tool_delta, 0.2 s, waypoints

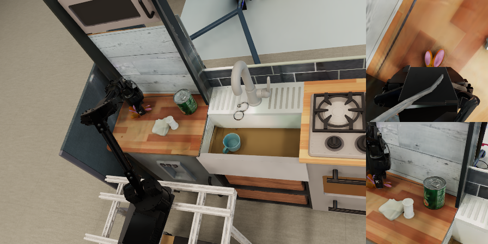R -527 836 710, -1 100 2, 31 2 -95, 48. Camera 860, -32 77 55, 92 38 0

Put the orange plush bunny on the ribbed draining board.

R499502504498500500494
